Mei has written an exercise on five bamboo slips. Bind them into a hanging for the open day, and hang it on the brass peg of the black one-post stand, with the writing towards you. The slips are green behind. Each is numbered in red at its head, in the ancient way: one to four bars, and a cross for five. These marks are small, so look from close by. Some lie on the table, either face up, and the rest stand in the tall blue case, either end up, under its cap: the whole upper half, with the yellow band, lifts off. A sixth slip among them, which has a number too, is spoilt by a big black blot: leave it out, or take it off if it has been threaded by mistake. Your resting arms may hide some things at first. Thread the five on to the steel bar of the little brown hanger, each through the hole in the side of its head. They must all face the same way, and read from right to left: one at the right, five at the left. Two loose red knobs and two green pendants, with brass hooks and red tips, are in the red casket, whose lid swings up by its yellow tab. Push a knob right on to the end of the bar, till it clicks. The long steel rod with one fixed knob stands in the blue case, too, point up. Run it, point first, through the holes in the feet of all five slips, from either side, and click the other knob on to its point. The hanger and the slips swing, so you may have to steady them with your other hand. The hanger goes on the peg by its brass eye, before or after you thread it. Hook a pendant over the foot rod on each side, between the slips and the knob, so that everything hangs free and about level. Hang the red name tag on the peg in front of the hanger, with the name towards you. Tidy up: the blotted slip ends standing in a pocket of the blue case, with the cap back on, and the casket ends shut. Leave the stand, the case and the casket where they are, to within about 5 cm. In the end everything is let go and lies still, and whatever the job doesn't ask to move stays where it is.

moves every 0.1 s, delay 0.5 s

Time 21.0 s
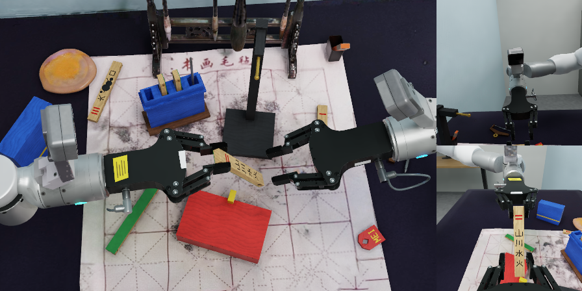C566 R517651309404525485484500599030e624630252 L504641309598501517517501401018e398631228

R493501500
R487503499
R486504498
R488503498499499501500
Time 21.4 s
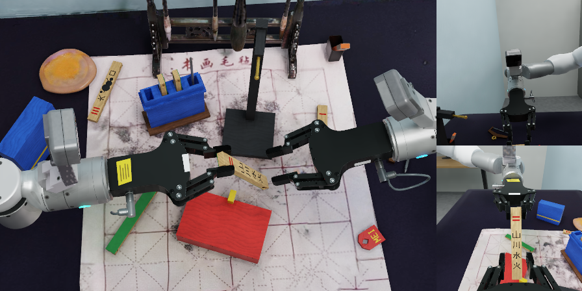C566 R517651309404525485484500599030e624628252 L505641308599500517517501401018e398631228

R490502499
R492502499
R493502499e498497505
R492503498e499496505
R493502499
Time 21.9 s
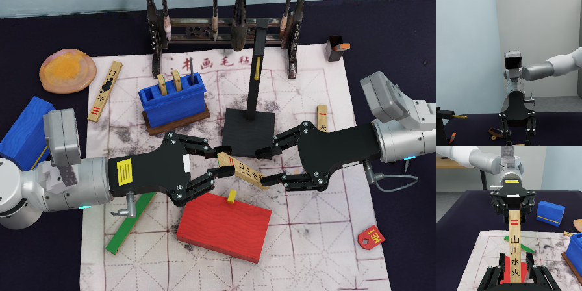C566 R513651309404525485484500599030e623629253 L505641308599500517517501401018e398631227

R495501499
R497500499
hold
R499500499500499500470
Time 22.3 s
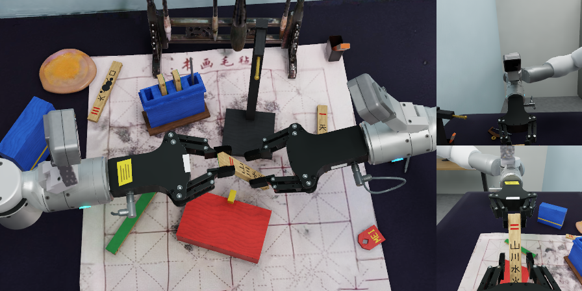C566 R509652308404524484484500599030e621629255 L505641308599500517517501401018e398631227

R499500499500499500470
R499501500500500500483
R499501500500500500483
R499501500500500500483
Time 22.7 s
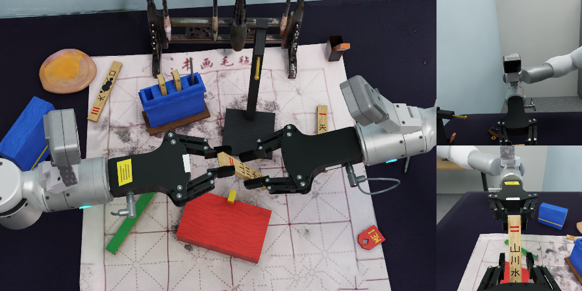C566 R508653308404524484484500599030e621629255 L505641308599500517517501401018e398631227

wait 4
L500500499501501499514
L500500499501501499511
L500500500500500500508
L499501501
hold
L499502501
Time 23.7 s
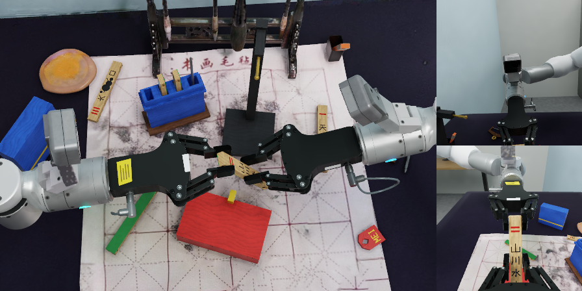C566 R508653308404524484483500599017e621629256 L505641308599500517517501401018e398631227

L499502502
L499502502
L484502501
L469502499
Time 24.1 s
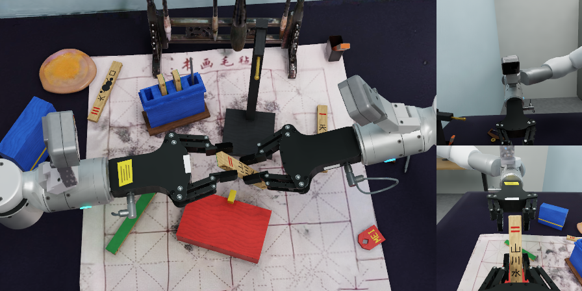C566 R508653308404524484484500599017e620629256 L506641307599499516516501401028e398631227

L467503502
R503506500499503496490 L476510514499498505500
R506512500497507492490 L482516526498497509500
R508513499497508490490 L483515532498496510500
R505508499499504494490 L490507519499498505500
R504507499499504495490 L491508519500498505500
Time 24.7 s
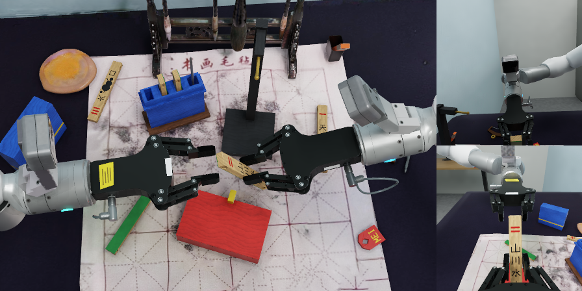C566 R508653308404524484483500599017e621629255 L499641306599499516516501401028e397629226

R506512501497506493490 L488515526499497508500
R507513499497507491490 L485516532498497509500
R504508500498504494490 L491508521499498505500
R504507499498504495490 L491508521499497505500
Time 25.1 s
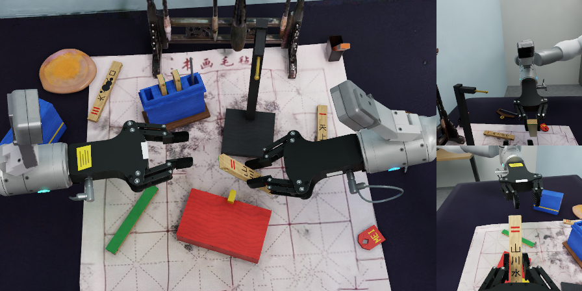C566 R510657308406533491492505600017e624627253 L491647314598510519519500402028e397628228

R506512501498507492490 L488514526498497508500
R507512499497507491490 L485515531498497509500
R504507499498504495490 L491507521500498506500
R504507500499504495490 L491508521499498506500
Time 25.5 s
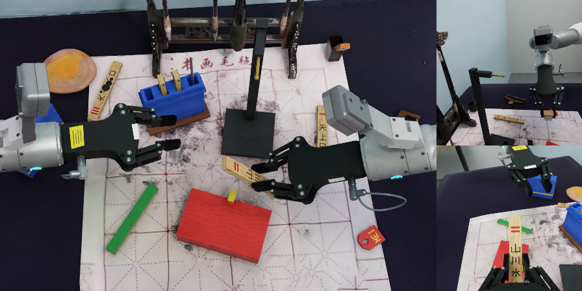C566 R512662308410543497501508600017e626626251 L487652323596520521522500402028e399628233

R506511500498507492490 L487514526498497508500
R506512499497507492490 L485515532498496509500
R503507499498504496490 L491508520499498505500
R503507500498504495490 L491508521499498505500
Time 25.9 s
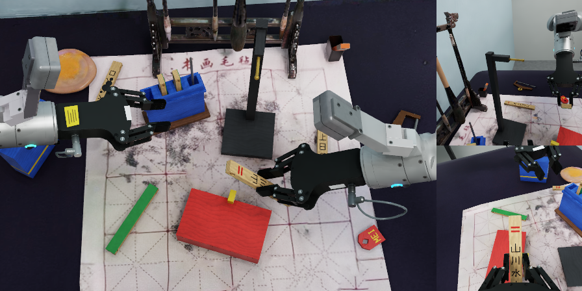C566 R514666309415552503511511599017e628625250 L482658333592530524525500403028e402627239

R506511500497506492490 L487514527499497508500
R505511499497507492490 L486514532499497509500
R501505499499504495490 L491507520499498505500
R503509499498506493490 L497500508
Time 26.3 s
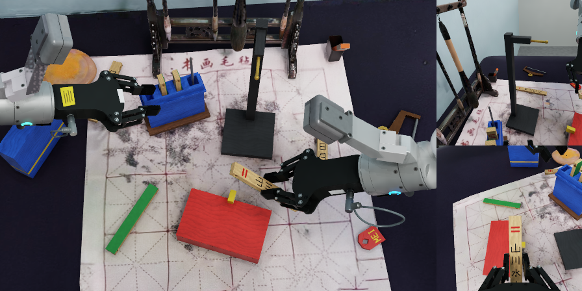C566 R517670309421560509520512597017e629624250 L477663342588540525528500404028e406626246

R508516501496510489490 L498499502
R507518499495510488490
R506518499495510487490 Le498493502
R505518499496511487490 Le497493502
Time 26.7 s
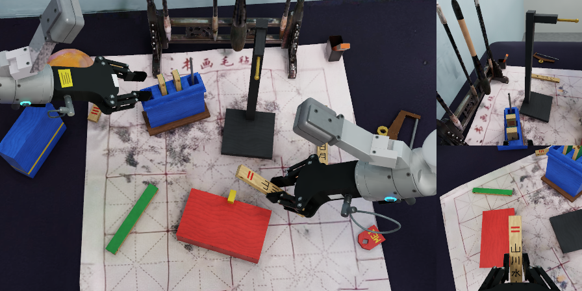C566 R519675309429569513530513594017e628625250 L473669351583549527530501405028e411624253

R504517498496511488490e484510510 L496501501
R499509497497506494490e495496511 L497500502
R504508501498504494490 L498499502
R507510504498507492490 L498499502
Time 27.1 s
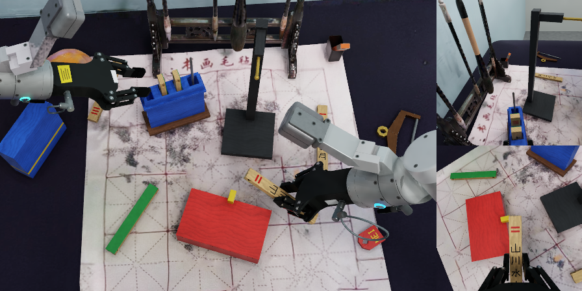C566 R524683310445581518546511588017e625628251 L473668352583549527531501405028e412623254

R505511501497506492490e492493515 L498499501
R501505501499503495490 L498499501
R502503503500503496490 L498499501
R502504501499504496490e497491510 L498499501
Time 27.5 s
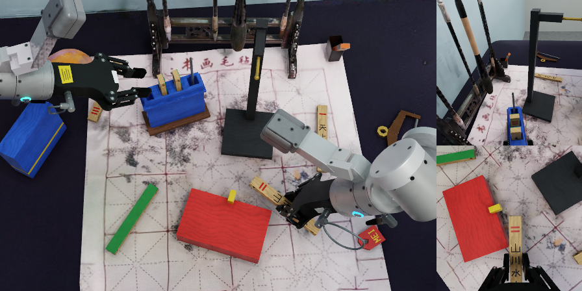C566 R526689309460589520558508581017e620631254 L473669352583550527531501405028e411622254

R502506500498504496490e497486513 L498499501
R504504504499503495490 Le498493502
R503504504499503495490 Le498493502
R502505502499503496490 L497501501
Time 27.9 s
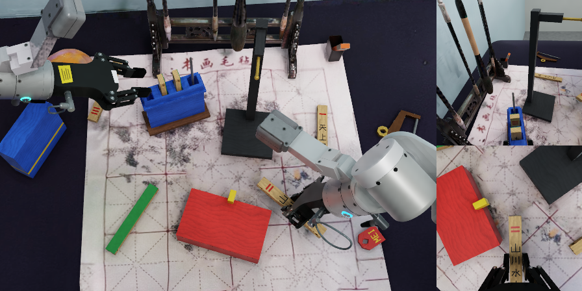C566 R529693309471593520565504576017e617630258 L473669352583550527531501405028e411622254

R500503501e499488509
Re501487507
R502497503
R501498502
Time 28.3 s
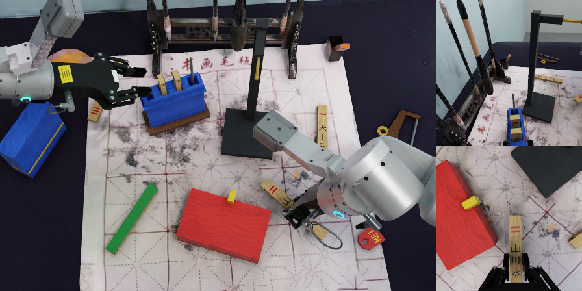C566 R530696309478596519570502572017e616627262 L473668352583549527531501405028e411621255

R500498501
R500498502
R500498502
hold
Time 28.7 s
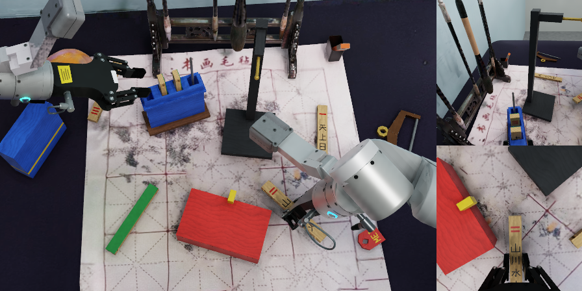C566 R531697309481596519571500570017e615624264 L472669352583550527531501405028e411620255

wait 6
R499505500
R499508501501500500490
R499510499
R498510498500500501490e502489505
R498508498e502485507
R503506502
